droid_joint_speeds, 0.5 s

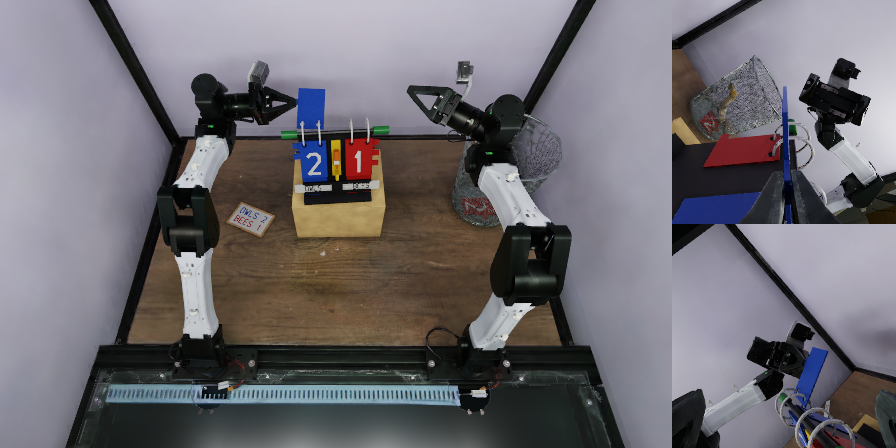R joints 0 101 84 40 -60 62, 466 -155 436, 46 87 18, 71 -23 -67, 93. L joints -3 134 121 35 84 -87, 530 118 356, 6 -100 1, -42 -1 91, 3. Camera -172 3 959, 52 1 -86, 0 -100 -1

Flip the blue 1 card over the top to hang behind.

[0.00, 0.00, 0.00, 0.00, 0.00, 0.00, 0.00, 0.00, -0.01, -0.01, -0.05, -0.01, 0.06, 0.74]
